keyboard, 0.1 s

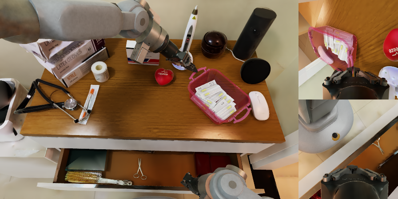R 138 847 92, -28 95 16, -74 -32 59, 0. L 166 549 425, 73 68 -6, -50 59 64, 6. Camera 627, 1 87 49, 100 -1 0

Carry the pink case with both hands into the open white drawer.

R> r1 w1 L> x6
